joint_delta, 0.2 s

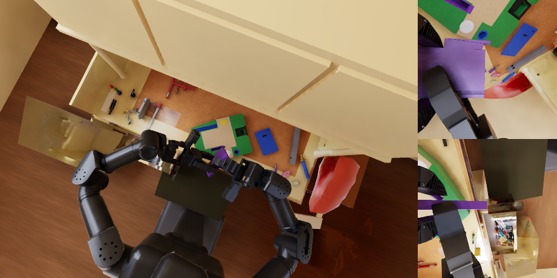R joints -62 -35 57 -95 12 -33 76, 429 6 150, -1 56 -83, 13 82 55, 30. L joints -59 54 -61 -104 119 49 2, 423 9 142, 10 -88 -46, -48 -44 75, 72. Camera 413 46 1126, 11 4 -99, 38 -93 0

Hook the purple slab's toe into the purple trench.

R502503502503503500498499 L500500500500500500500459
